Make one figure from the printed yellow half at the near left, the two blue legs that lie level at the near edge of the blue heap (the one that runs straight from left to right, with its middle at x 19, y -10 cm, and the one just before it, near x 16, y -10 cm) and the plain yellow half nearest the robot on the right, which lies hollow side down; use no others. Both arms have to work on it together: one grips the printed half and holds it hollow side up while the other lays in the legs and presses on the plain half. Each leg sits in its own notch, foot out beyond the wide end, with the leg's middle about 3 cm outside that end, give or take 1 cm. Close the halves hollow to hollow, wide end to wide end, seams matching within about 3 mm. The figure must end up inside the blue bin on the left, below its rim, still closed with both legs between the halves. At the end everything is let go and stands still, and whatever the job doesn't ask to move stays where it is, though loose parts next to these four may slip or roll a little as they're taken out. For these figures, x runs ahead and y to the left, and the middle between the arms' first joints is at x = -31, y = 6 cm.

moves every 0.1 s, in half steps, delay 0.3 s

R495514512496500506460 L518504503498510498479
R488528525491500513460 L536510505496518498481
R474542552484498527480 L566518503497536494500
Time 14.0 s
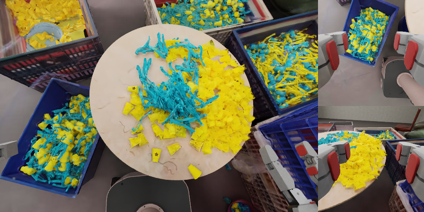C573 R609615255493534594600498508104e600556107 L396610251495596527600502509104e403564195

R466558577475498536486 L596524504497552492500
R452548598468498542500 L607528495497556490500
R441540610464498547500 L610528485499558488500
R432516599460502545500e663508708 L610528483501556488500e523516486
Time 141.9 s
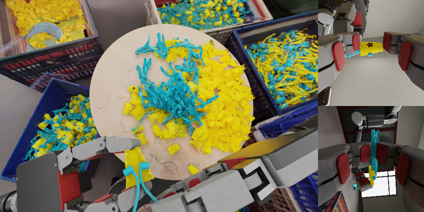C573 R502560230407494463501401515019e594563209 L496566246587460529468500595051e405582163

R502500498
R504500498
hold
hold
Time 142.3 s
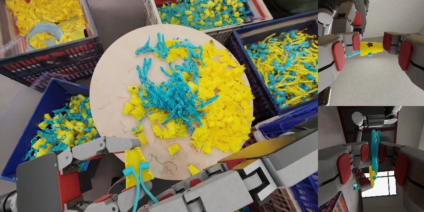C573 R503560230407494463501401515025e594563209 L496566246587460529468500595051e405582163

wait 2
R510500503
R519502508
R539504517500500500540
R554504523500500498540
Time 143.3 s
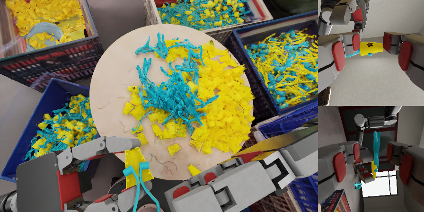C573 R514563233407497463499400510077e603560213 L496566246587460529468500595051e405582163

R559594493568484482500
R559596493570478482500
R559596493566472481500
R557596491564468483500
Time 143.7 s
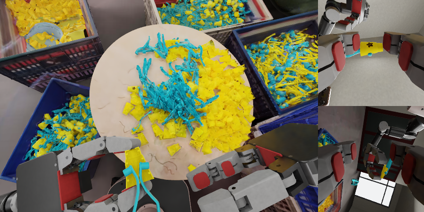C573 R527580233412526460489407464081e609558216 L496566246587460529468500595051e405582163

R551600494559462485500
R544604498555456487500
R534606505551448490500
R525608508545442492500
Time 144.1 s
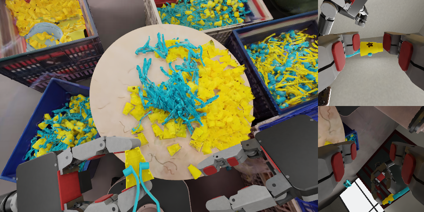C573 R539602231427557461494439421081e612559215 L496566246587460529468500595051e405582163

R525610508539440493500
R525610510537436495500
R523604510531438494500
R521598508527440494500
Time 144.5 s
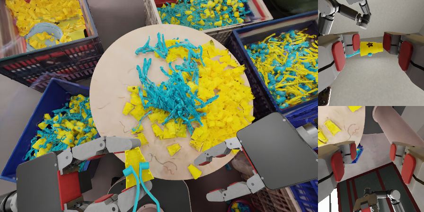C573 R546627233449575458530470409081e610557218 L496566246587460529468500595051e405582163

R516568505516458497500
R508538503508476499500
R504516502504488498500
hold
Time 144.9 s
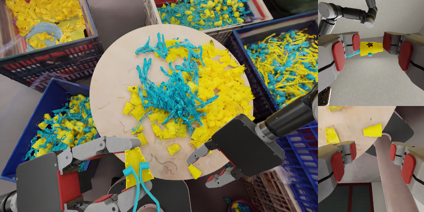C573 R550647234469585457565486425081e603551222 L496566246587460529468500595051e405582163

hold
hold
hold
R498508496500502500487
